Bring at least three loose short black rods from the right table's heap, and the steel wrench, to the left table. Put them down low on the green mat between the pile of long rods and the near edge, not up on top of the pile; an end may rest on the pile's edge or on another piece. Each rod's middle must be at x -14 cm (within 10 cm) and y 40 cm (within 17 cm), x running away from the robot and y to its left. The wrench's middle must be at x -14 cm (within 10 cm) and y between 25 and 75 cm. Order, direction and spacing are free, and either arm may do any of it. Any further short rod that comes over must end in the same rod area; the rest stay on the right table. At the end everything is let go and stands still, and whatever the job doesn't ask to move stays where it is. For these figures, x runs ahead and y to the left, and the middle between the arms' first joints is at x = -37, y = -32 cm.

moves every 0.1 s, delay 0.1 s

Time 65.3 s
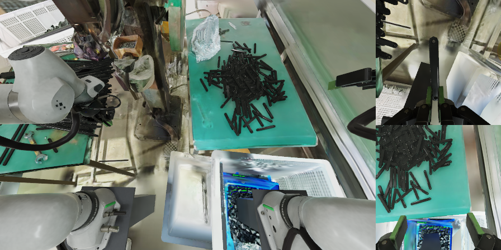C565 R614583316504589545600497497090e593536168 L406644314502600498594499535012e408511218

L414499477502481503490
L415500475502482503490
L415501474502483503490
L415505473501484503490
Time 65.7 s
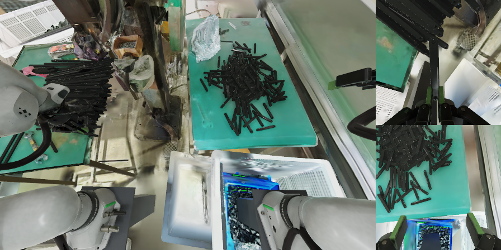C565 R614583316504589545600497497090e593536168 L381644306503600499584499554012e409512214

L415508472501485503490
L419522474501487503490
L422535475501489503490
L439550482499493503490
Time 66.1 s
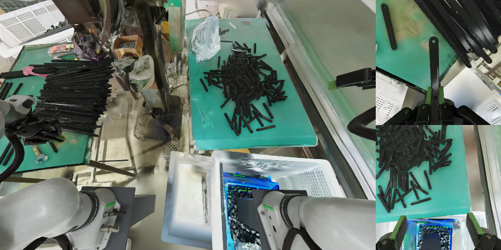C565 R614583316504589545600497497090e593536168 L358648296502600502574497567012e407511218

L453560488498497503490
L470559496497500502490
L480555501497502502490
L485544505497502502490
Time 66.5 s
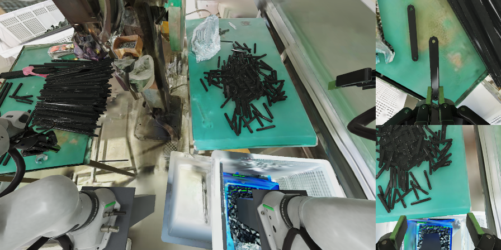C565 R614583316504589545600497497090e593536168 L349663291502600501571498570012e398510233

L487535509498502502490
L488525511
L488518512
L489512512
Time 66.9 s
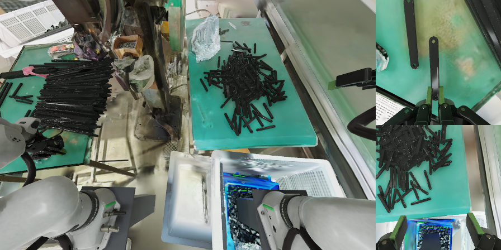C565 R614583316504589545600497497090e593536168 L349671290502600500571499570012e391511244

L490507512
L491504511
L492503511
L492502511
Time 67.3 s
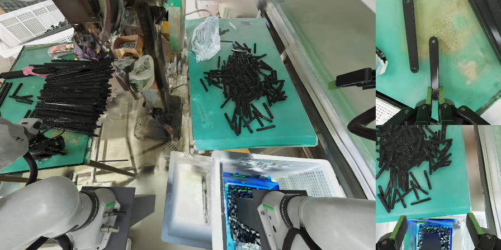C565 R614583316504589545600497497090e593536168 L348672291502600499571499570012e390512247

L492502511
L492502511
L492502511
L493503511
L494503509
L495503505
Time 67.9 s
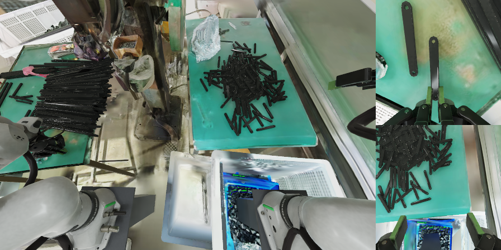C565 R614583316504589545600497497090e593536168 L347672293500600500572500569012e390512248

L496502502
L496502502
L497501502
L497501502
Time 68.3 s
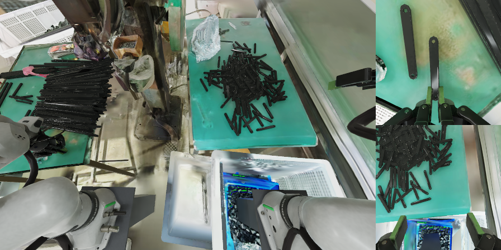C565 R614583316504589545600497497090e593536168 L347672293500600500572500569012e389513249

L497501502
L497501502
L497501502
L497501502
L498501502
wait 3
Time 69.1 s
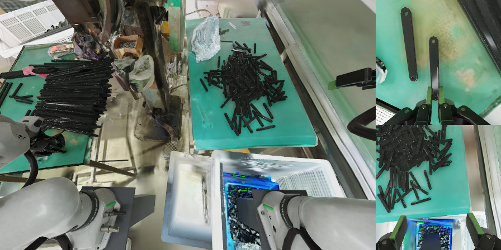C565 R614583316504589545600497497090e593536168 L346673293500600500572500569012e389513250

L500500500500500500514
L500499500500500500513
L500491500500500500513
L500483500500500500505
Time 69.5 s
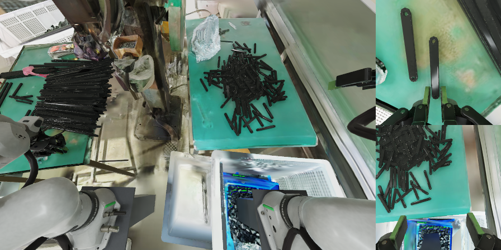C565 R614583316504589545600497497090e593536168 L346673293500600500572500569025e389512249

L501465500
L504447499
L518429504
L530416507501499500500
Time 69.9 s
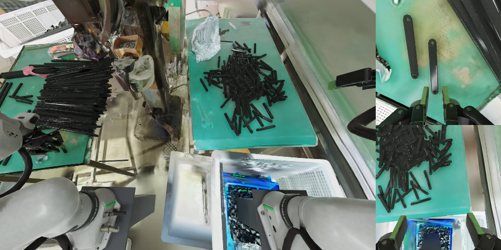C565 R614583316504589545600497497090e593536168 L346664296501600499573500568025e394511239

L551423514501500501500
L568436519
L582458522500501503500
L590476523
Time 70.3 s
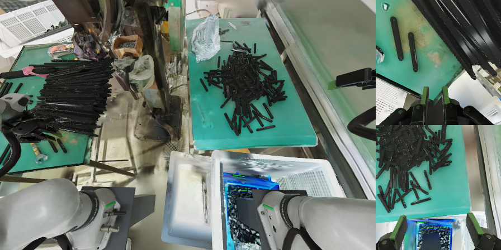C565 R614583316504589545600497497090e593536168 L362644304501600501575498566025e405511220

L591488522499501502500
L589493522
L587495520498500501506
L586495519498500501506
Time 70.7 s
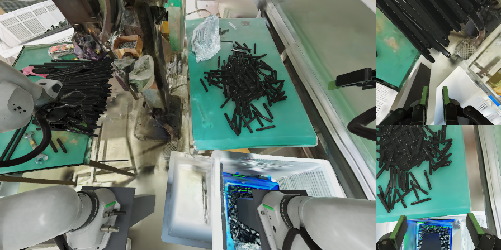C565 R614583316504589545600497497090e593536168 L391641313501600502578498563026e409512214

L586494518498500501507
L587494518498500502500
L588496515497501502500
L589497513497501502500
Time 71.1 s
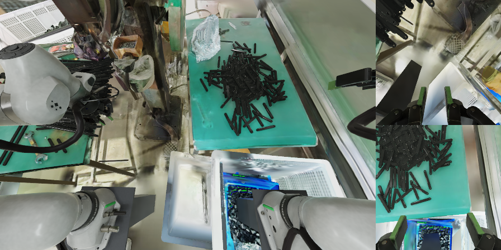C565 R614583316504589545600497497090e593536168 L418639319501600503580497560033e409511217

L590498510497500501500
L590498507497500501500
L590499504497500501500
L590499502497500501500
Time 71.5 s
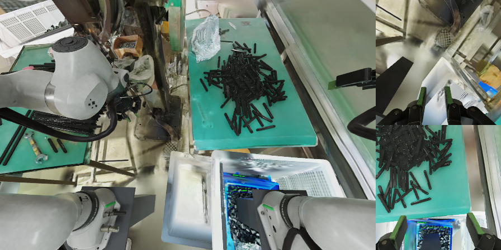C565 R614583316504589545600497497090e593536168 L447638321501600503583497556033e411510224

L591499500496500501500
L591499499496500502500
L590499499497501503500
L589500501498501503500
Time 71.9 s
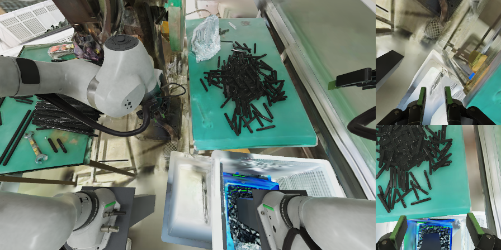C565 R614583316504589545600497497090e593536168 L476637319503600501585497553033e415511235

L588500503498501503500
L588500504498500503500
L589501506498500504500
L590501507499500504500
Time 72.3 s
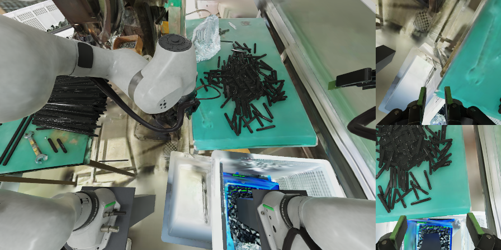C565 R614583316504589545600497497090e593536168 L503636316503600501587497550033e421514250

L592502508499500503500
L593502509500500503500
L592507510500499503500
L591511513501498503500
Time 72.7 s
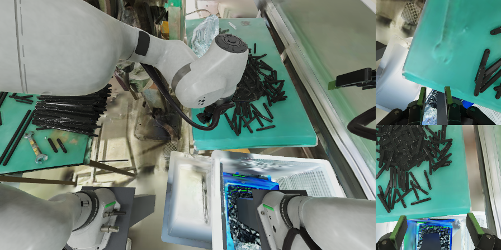C565 R614583316504589545600497497090e593536168 L532636313503600499589498546033e432522265

L578521515501497504500
L565528518502497504500
L541531520502496504500
L523530521503496503500
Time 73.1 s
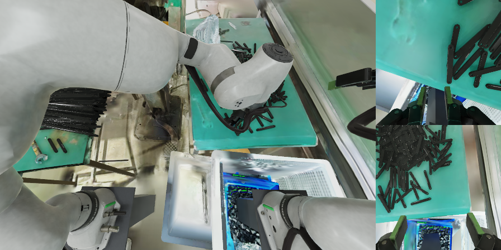C565 R614583316504589545600497497090e593536168 L553643311502600497589499545033e445534275

L509521522503496503500
L501512521504496502500
L498502520505496502500
L497496518505497502500
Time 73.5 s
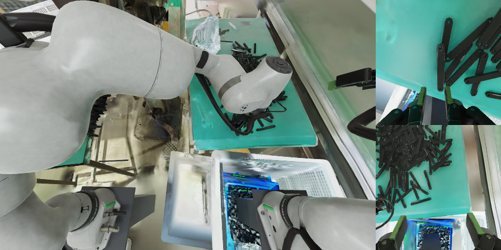C565 R614583316504589545600497497090e593536168 L556651312501600495589501546033e450541278

L498493517506497502500
L497493517506497502500
L496494516506497502500
L496494516505497502500
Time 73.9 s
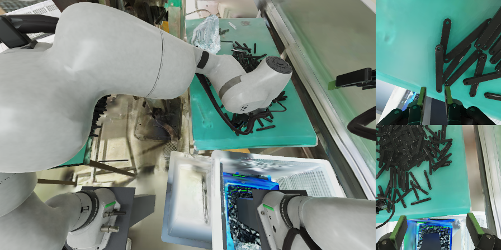C565 R614583316504589545600497497090e593536168 L557651313501600495589501546033e450541278

L495494516505497502500
L495494516505497502500
L495494516505497502500
L495494516505497502500
L495494516505497502500
L495495514504497502500
L496496509503498502500
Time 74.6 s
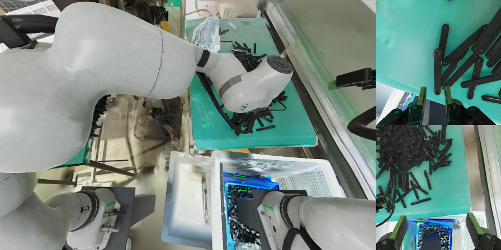C565 R614583316504589545600497497090e593536168 L556650316501600499588500547033e450542278

L497498504
L497499502
L498499501
L498499500
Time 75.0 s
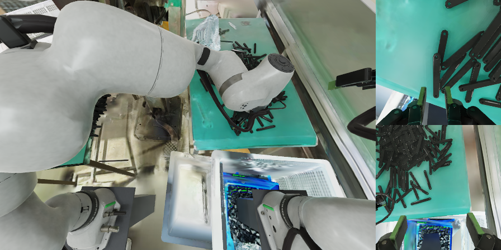C565 R614583316504589545600497497090e593536168 L556650317500600500588500548033e450542278

L498499500
L498499500
L498499500
L498499500
L498499500
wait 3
L501507501500502500500
L502513502500504500500
L502517502500504500500
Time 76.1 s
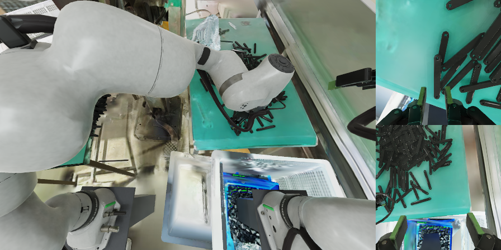C565 R614583316504589545600497497090e593536168 L555650317499600501588501548033e450542279

L503519501499504499500
L504519502499503498500
L505516503499503498500
L506515503500503498500
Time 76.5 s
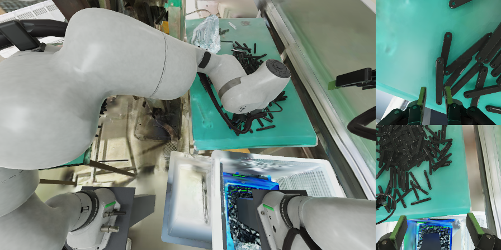C565 R614583316504589545600497497090e593536168 L555655317498600500588502547033e451544279

L506514503500503498500
L507513502500503497500
L507512502500503497500
L506510503500503497500
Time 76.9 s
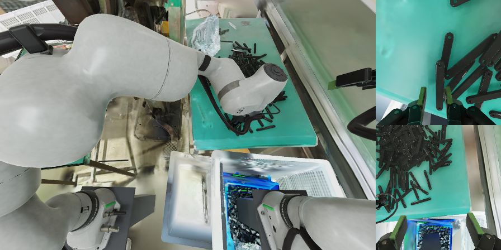C565 R614583316504589545600497497090e593536168 L555658317497600500588502547033e452545280

L506507503500503497500
L505505503500503497500
L505504503500503498500
L505503502500503498500
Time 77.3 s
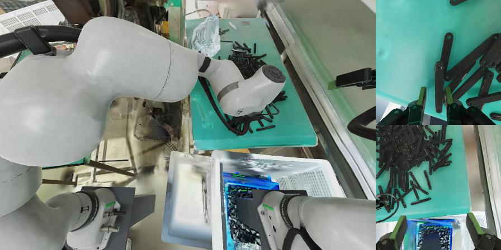C565 R614583316504589545600497497090e593536168 L555659317498600500588502547033e452545280

L505503502500503498500
L505504502500503498500
L505504502500503498500
L505504503500503498500
L505504503500502498500
L505504503500502498500
L505504502500502498500
L505503502500503498500
L505503502500503498500
L505503502500502498468
L504504502500502498468
L504504502500502498470
L504504502500502498480
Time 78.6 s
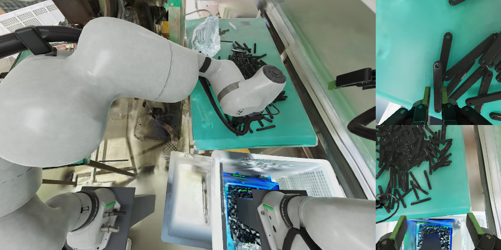C565 R614583316504589545600497497090e593536168 L555659317498600500588502547010e452545280

L504504502500502498490
L504504502500502498500
L504503502500502498500
L503502501
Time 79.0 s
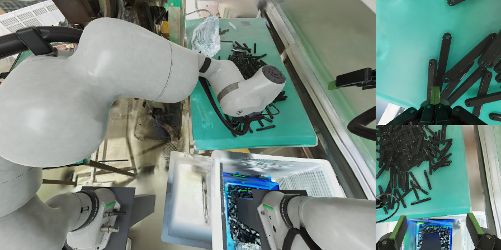C565 R614583316504589545600497497090e593536168 L556659317499600500589501546000e453546280

L502502500
L501502499
hold
hold
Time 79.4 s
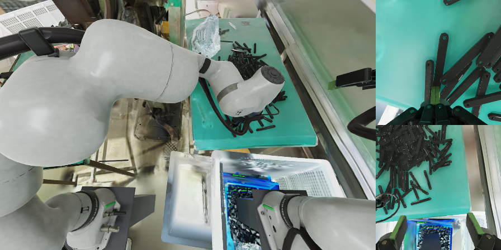C565 R614583316504589545600497497090e593536168 L556660318499600500589500545000e453546280

L500498499
L500496500
L500490500
L500483500
L499471499
L497460497
L495460495
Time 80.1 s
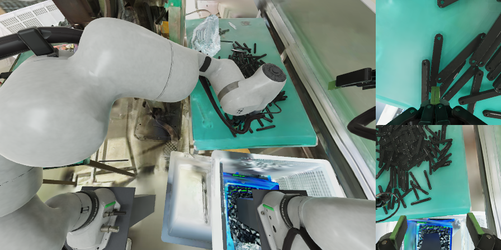C565 R614583316504589545600497497090e593536168 L558656319501600502589498545000e452545280

L493463493
L492475492497500502500
L492485492497500502500
L492492492497500502500
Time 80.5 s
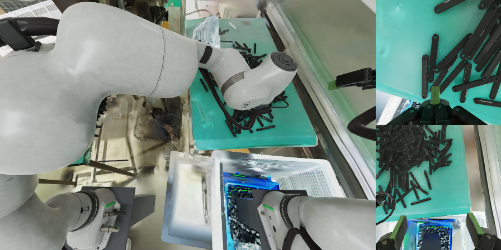C565 R614583316504589545600497497090e593536168 L558648319501600503590498544000e451542278

L493495492496499501500
L493495492496499501500
L493495492497499501500
L493495493497499501500
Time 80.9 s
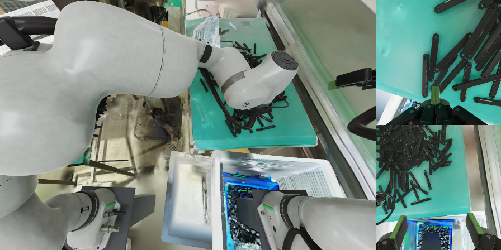C565 R614583316504589545600497497090e593536168 L558648319501600503590498544000e451542278

L493495493497499501500
L493495493497499501500
L493495493497499501500
L493495493497499501500
L493495494497500502500
L493495495
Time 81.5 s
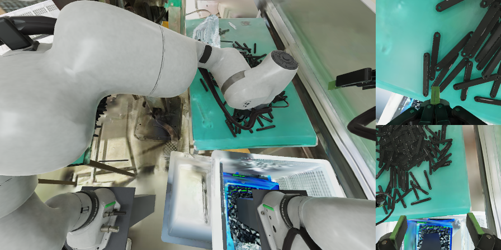C565 R614583316504589545600497497090e593536168 L557648318500600501589499545000e451542278

L495496497
L496497499
L497498499
L497499499
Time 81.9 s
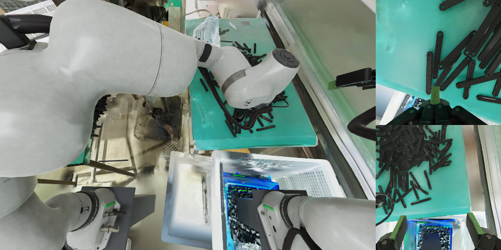C565 R614583316504589545600497497090e593536168 L557647318500600500589500545000e451541277

L497499499
L497499499
L497499499
L497499499
L498499499
L498499499
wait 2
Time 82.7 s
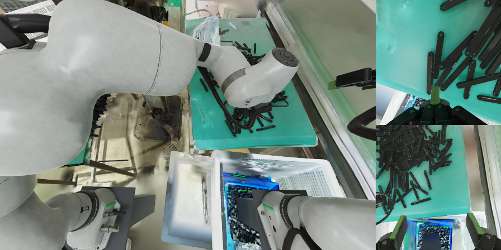C565 R614583316504589545600497497090e593536168 L556647318499600500589501545000e450541278

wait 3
L495502511500502500517
L492504522500504500517
L489507532500507500533
L489509538500509500523
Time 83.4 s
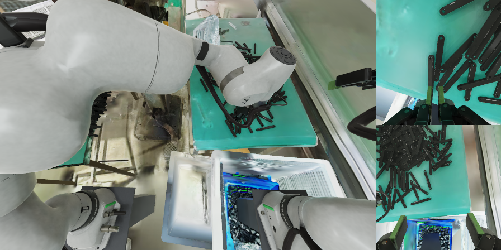C565 R614583316504589545600497497090e593536168 L554647321499600500591501542019e449541279

L491512539500509499516
L494514539500509499506
L501512529500506499500
L506519522501503499500
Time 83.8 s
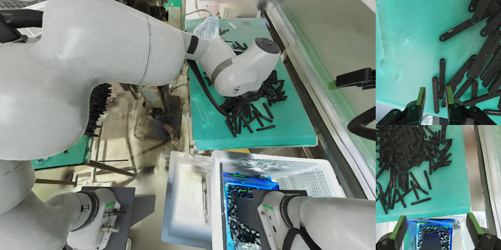C565 R614583316504589545600497497090e593536168 L548648331499600499594501534035e447542282

L509524515
L510527513
L511528512
L512525512
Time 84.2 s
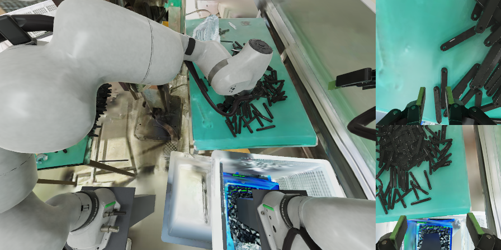C565 R614583316504589545600497497090e593536168 L547653333499600498594502533035e447544284

L513522511503501499500
L513519511503501499500
L513518511503501499500
L513517511504501499500
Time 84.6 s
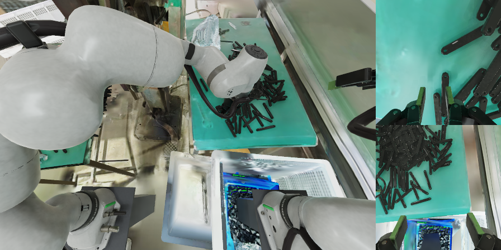C565 R614583316504589545600497497090e593536168 L547657333499600496594502533035e448546285

L513518512504501499500
L513516511504501499500
L512513511504501499500
L512510511504501499500
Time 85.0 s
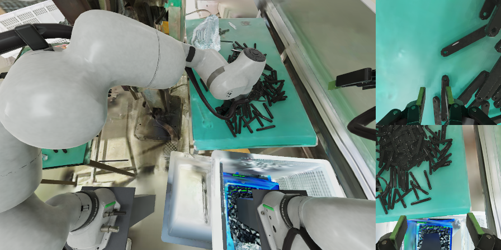C565 R614583316504589545600497497090e593536168 L547660332499600496594502533035e449547285

L512509512504501499500
L512508512504501499500
L512508512504501499500
L512509511504501499500
L511509511504501499500
L510509509504501500500
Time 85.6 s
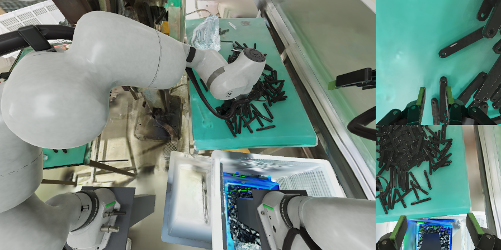C565 R614583316504589545600497497090e593536168 L548660333500600497594501533035e449548285

L509507508503501500500
L508506508503501500500
L507505508503501500500
L506505507503501500500
